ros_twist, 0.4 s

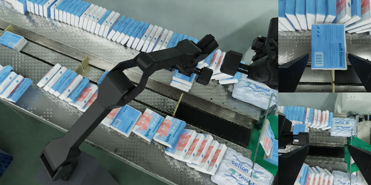R 459 -158 323, 47 4 -88, 6 -100 -2, 86. L 520 27 130, 38 3 -93, 0 -100 -3, 86. Camera -1 -13 864, 43 21 -88, 43 -90 0

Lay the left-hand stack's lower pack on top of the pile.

right_twist: {linear: {x: 0.000, y: 0.000, z: 0.000}, angular: {x: 0.00, y: 0.00, z: 0.00}}
right_gripper: {position: 0.086}
left_twist: {linear: {x: -0.062, y: 0.111, z: 0.116}, angular: {x: 0.01, y: 0.01, z: 0.53}}
left_gripper: {position: 0.086}
